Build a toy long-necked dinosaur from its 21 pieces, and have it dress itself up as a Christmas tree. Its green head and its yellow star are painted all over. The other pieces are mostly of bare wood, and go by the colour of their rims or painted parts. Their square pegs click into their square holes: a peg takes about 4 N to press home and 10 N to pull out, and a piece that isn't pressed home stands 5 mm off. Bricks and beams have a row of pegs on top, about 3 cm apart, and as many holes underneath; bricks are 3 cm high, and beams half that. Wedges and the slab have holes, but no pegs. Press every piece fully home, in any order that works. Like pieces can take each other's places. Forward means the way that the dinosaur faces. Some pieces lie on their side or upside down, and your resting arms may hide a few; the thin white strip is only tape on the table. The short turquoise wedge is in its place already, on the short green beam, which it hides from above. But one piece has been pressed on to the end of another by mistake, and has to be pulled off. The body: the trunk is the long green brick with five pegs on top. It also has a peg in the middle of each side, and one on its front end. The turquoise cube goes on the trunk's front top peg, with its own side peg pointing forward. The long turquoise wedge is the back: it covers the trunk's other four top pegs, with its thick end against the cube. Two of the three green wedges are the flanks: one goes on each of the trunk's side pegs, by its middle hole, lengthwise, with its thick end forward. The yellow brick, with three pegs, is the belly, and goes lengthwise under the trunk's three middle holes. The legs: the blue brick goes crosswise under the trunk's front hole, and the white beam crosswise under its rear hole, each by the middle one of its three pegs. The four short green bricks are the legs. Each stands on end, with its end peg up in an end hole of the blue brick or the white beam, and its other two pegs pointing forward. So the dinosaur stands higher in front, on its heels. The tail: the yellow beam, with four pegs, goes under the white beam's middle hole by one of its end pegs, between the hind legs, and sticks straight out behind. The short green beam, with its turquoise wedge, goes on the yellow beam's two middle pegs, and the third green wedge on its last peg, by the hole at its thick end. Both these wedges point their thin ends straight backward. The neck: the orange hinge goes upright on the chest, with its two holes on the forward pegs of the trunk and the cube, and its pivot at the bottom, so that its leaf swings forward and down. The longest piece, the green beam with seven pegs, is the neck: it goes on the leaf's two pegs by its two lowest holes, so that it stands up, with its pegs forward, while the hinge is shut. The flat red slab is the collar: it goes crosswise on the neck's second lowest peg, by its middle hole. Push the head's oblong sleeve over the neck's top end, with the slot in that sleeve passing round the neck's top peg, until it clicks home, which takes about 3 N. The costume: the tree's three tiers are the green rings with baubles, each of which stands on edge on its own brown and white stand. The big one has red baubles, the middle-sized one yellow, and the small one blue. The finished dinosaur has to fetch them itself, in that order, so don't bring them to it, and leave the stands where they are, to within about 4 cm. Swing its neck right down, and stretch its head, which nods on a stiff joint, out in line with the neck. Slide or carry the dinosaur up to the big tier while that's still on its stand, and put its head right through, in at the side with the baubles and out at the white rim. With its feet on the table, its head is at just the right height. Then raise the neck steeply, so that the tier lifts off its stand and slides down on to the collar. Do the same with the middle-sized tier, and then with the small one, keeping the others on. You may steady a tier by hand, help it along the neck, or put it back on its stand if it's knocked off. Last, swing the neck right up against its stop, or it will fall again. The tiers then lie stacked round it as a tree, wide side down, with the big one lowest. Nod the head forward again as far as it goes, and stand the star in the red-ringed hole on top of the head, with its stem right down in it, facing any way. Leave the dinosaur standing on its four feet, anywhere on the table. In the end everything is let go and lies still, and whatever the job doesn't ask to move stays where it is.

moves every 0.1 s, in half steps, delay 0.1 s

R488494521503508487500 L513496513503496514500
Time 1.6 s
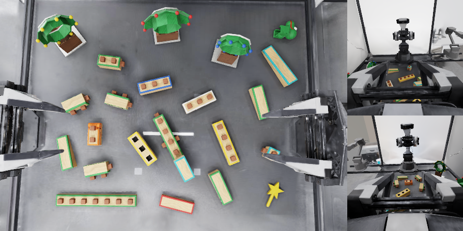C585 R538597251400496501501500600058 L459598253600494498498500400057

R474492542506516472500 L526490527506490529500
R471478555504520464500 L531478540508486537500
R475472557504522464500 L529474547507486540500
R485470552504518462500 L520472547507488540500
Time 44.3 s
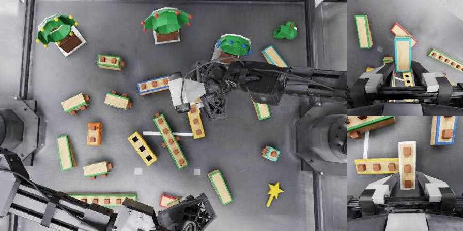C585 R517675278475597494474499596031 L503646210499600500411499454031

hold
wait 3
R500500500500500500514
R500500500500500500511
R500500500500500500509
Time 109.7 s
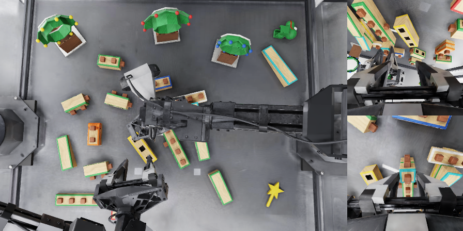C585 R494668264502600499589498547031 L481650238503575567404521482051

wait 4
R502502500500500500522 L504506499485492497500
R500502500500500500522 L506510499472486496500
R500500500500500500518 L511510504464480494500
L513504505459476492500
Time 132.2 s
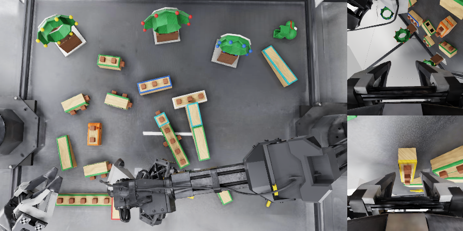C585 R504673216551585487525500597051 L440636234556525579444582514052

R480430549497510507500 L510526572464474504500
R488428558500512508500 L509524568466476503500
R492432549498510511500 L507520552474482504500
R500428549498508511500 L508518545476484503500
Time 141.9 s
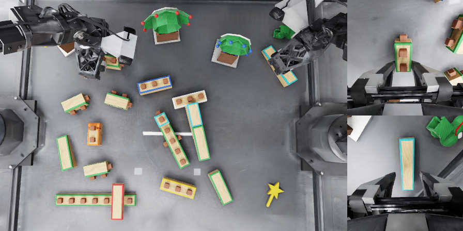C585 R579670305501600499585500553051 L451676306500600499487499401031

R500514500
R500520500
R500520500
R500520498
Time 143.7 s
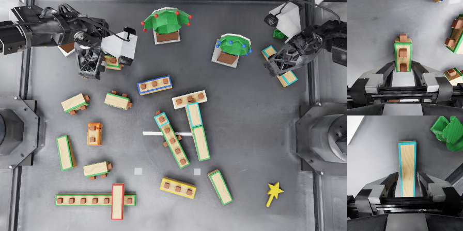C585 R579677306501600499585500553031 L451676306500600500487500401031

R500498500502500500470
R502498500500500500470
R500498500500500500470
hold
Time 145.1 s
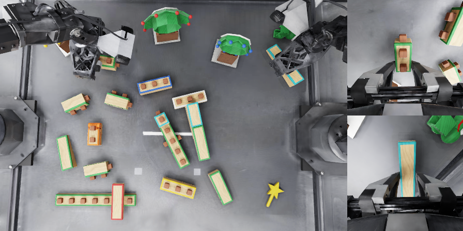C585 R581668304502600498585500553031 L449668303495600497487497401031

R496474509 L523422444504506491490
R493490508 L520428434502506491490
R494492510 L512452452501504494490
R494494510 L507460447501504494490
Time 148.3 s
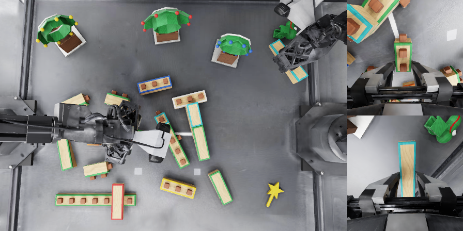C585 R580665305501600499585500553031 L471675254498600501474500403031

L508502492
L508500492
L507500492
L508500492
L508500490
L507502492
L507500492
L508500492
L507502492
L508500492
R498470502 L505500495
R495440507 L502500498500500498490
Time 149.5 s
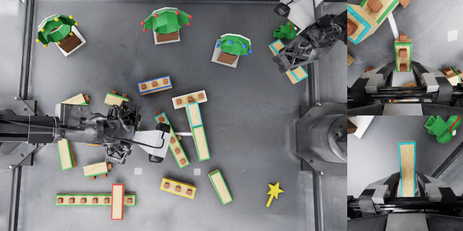C585 R580664305501600499585500553031 L471676254498600501474500403031

R494418510 L500500500500500500490
R495436507
R494436501500496500490 L502498500500500500522
R494428499500494500490 L502500498500500500522
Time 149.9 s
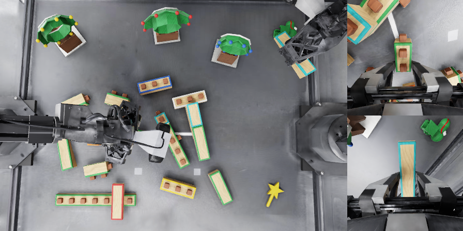C585 R579654306502600498585500553031 L471676254498600501474500403032

R491416498502492500490 L500500500500500500518
R491436498502492502490 L506496499
R478438494502478502490 L505494497
R468434493502464502490 L505494497
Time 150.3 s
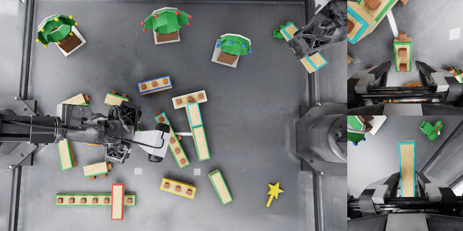C585 R578641306502600498582499557031 L470676254497600501474500404051

R457440491500456502490 L506466499
R455456491500454500490 L506438499
R451472492500454500490 L512424499494504491500
R449484493500454500490 L520424500490510484500
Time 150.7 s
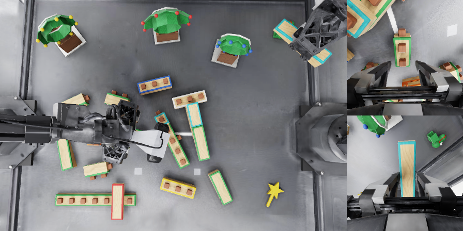C585 R570633305502600499563499578031 L469671253496600500473499404051

R451488492500454500490 L526438505486516474500
R451490490500454500490 L527450512483518469500
R450492488500454500490 L529460518484520465500
R448490487500454500490 L523470522486520462500
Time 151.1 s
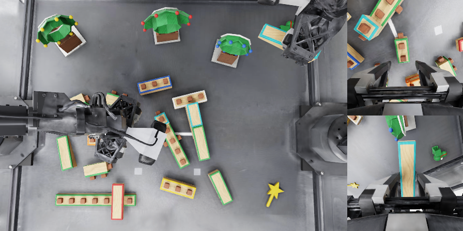C585 R562631303502600500539499592031 L473663254511599491460496408051

R448490485500454500490 L525474521488520462500
R450492484500454500490 L526476523488520462500
R447492481498454500490 L523480522486520462500
R449490481498454500490 L523482520482518465500
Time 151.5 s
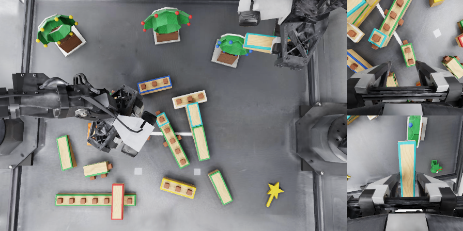C585 R554630300502600501511499599031 L476660258530593479445499417051

R448492479500454500490 L522482518482518465500
R447492475500454500490 L522482518483516467500
R449494472500454500490 L515486511487508478500
R450492470498454500490 L508492507492500492500
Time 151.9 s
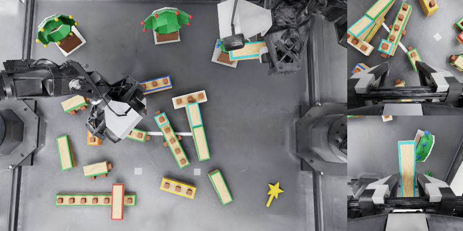C585 R546629297502600501486499599031 L480658260542585468436503423051

R450492470498454500490
R450490468500454502490
R451492464500454500490
R451492462500454500490
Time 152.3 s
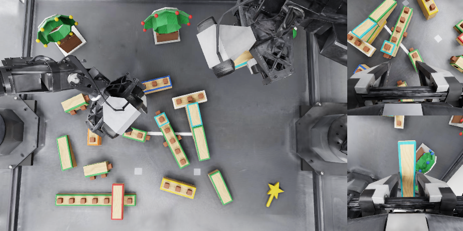C585 R537628291502600501456500590031 L480657261544583466436503423051

R455494461498454500490
R455494461498454500490
R454492459498454502490
R455494454498454502490
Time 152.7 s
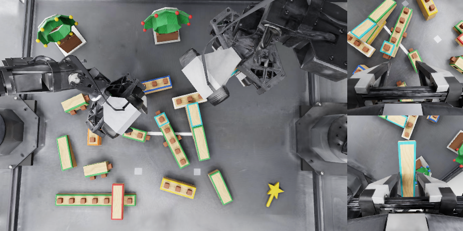C585 R530627285502600501432500574031 L480657260544583466436502423051

R457494452500454500490
R459494452500454500490
R458494450500454500490
R460494447498454500490
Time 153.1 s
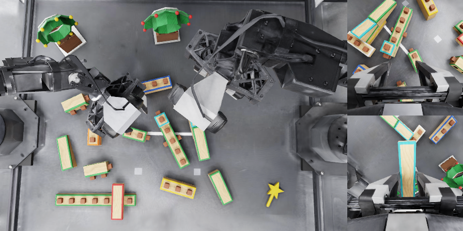C585 R523627277501600502414500552031 L480657261544583466436502423051

R462494447498454502490
R464494447498454500490
R465494444498454500490
R467494442498454500490
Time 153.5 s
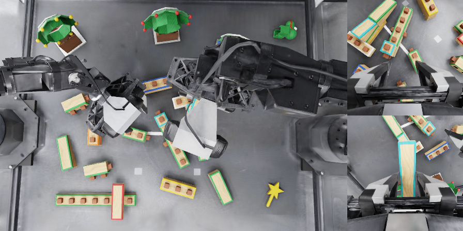C585 R518627270501600502404500529031 L480657261544583466436502423051

R468494437498454502490
R470494439500454502490
R472494437500454500490
R474494436498454500490
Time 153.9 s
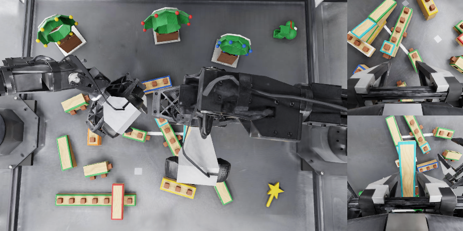C585 R513627260500600502400500501031 L480657261544583466436502423051

R475500434498454500490
R475504434498454502490
R475522432498454500490
R475536434498456500490
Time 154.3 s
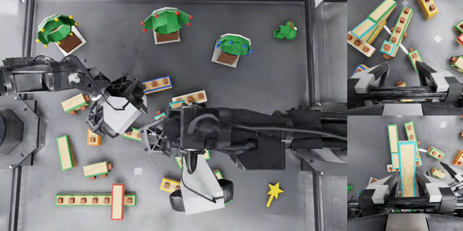C585 R508628250500600502404501473031 L480657261544583466436502423051

R483528452498470502490
R491540469498482502490
R496560480500488500490
R498580482500488498490
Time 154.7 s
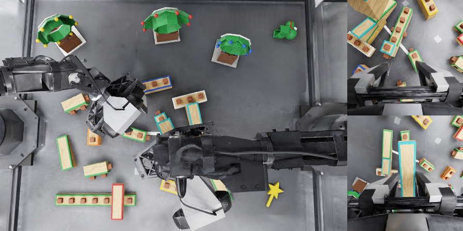C585 R505637243498600501410499457031 L480657261544583466436502423051

R502556483500490498490
R508556488
R510564492
R511572495
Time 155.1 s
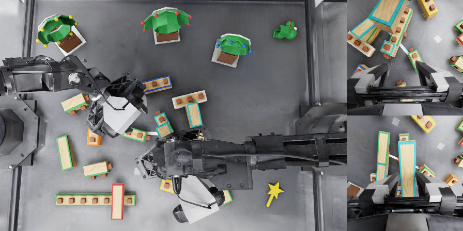C585 R505647242499600501411499454031 L480657261544583466436502423051

R509550496
R511540495
R510536498
R510536498
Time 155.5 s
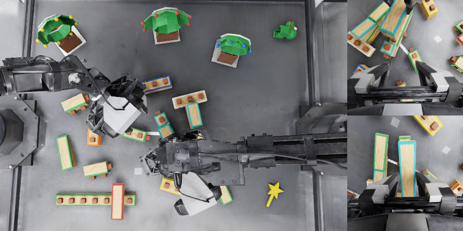C585 R505657242499600501411499454031 L480657261544583466436502423051

R510524500
R508520498
R508518498
R508520498
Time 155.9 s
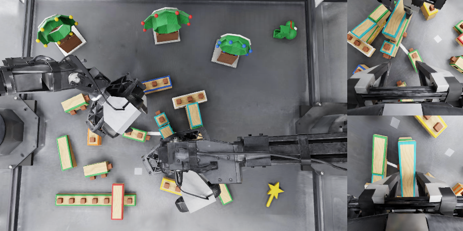C585 R506661242499600501411499454031 L480657261544583466436502423051

R506518501
R506518501
R506518501
R508516500
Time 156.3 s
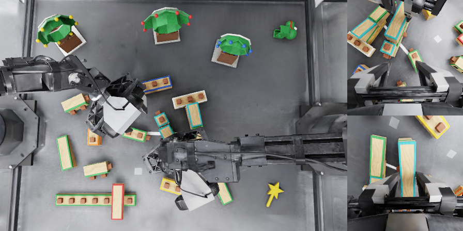C585 R505664242499600501411499453031 L480657261544583466436502423051

R508508500
R508504500
R508502500
R506500501
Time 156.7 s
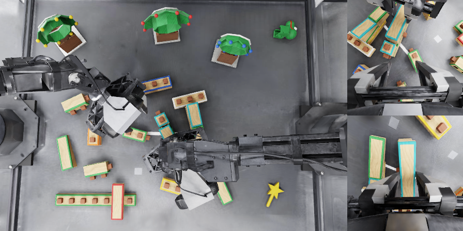C585 R506665242499600501412500453031 L480657261544583466436502423051

R508500498
R508500498
R506500501
R504496499
R500496500
R500496500
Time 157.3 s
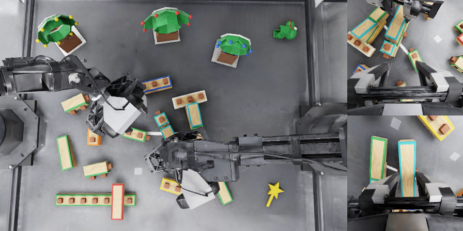C585 R506665242500600501412500453031 L480657261544583466436502423051

R500496500
R500496500
R498494500
R498496500
R498496500
R498494498
R498496500
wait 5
R497500507
R494504511
R493504514502502502490
R495506507
R496510501
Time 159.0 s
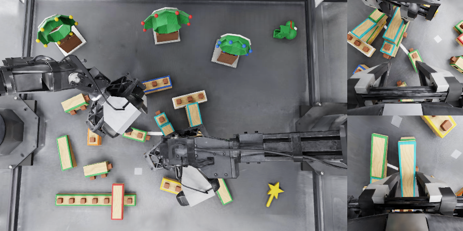C585 R506665244499600501412500453031 L480657261544583466436502423051

R498510498
R500510500
R500510500
R500508500
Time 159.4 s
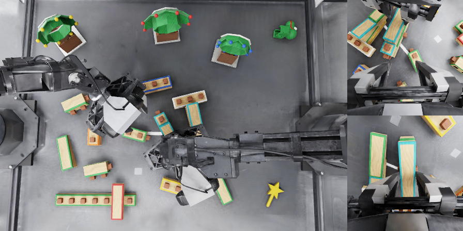C585 R506665244498600502412499453031 L480657261544583466436502423051

R502510498
R500510500
R500508498
R502508498
R502508498
R502508500
R502506500
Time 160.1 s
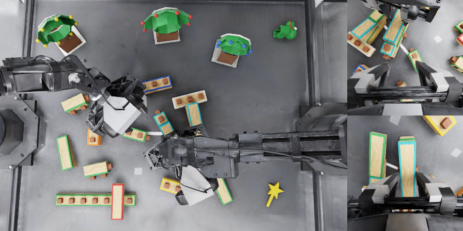C585 R506666244499600502411500454031 L480657261544583466436502423051

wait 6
R500506498
R499510496498500500490
R499510496
R499506496
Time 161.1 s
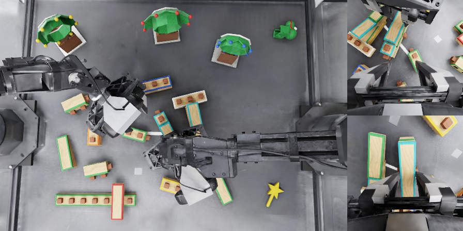C585 R505667244498600502411499454031 L480657261544583466436502423051

R503504497498500498490
R505502497497500497490
R506500501499500496490
R505502505502500498490
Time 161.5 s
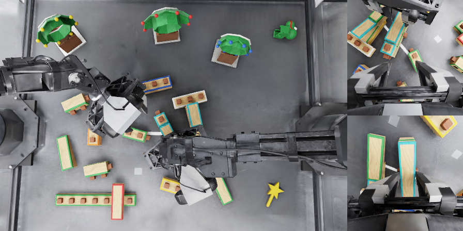C585 R506668243499600501411500454031 L480657261544583466436502423051

R500500508
R498500509502500502490
R495500505
R496502501
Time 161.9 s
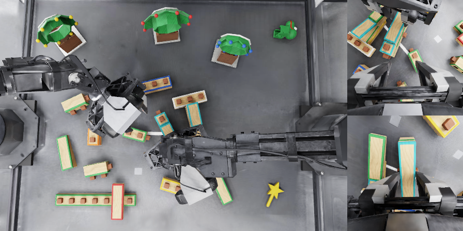C585 R506668244499600502411500454031 L480657261544583466436502423051

R500502500
R502502500500500498490
R506510499
R506518501
R508524500499500496490
R510528500499500494490
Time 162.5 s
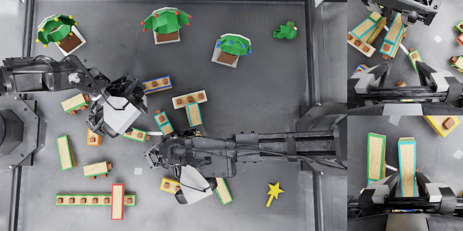C585 R506668244499600502411500454031 L480657261544583466436502423051

R513534501498500492490
R515540501500500492490
R517546502500502490490
R518542500500500490490
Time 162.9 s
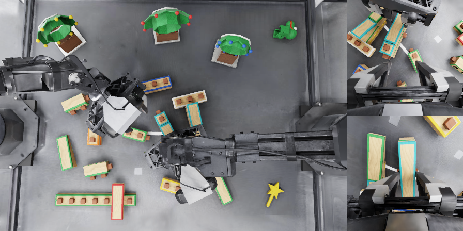C585 R506670244499600502411500454031 L480657261544583466436502423051

R500500500500500500490
R500500500
R504504501
R504500501
R504498501
hold
R507508503499500496490
R510514500
R515520501499500494490
R513518501501500494490
R515524503500500492490
R521532502500500490490
R523540501499500488490
R523538503499500488490
R527542502499500486490
R531550501500500484490
R535554501500500484490
R539560502500500482490
R544566503500500480490
R500500500500500500490
hold
R504506501
R506504501
R506502499
R506502501
R504500501
R504498501
R502496502
R504496499
R502496502
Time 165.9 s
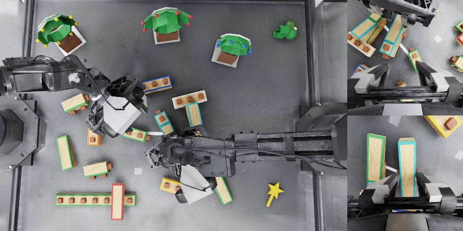C585 R506670244500600502411501454031 L480657261544583466436502423051

hold
R500496500
hold
R500496500
R500496500
R498496500
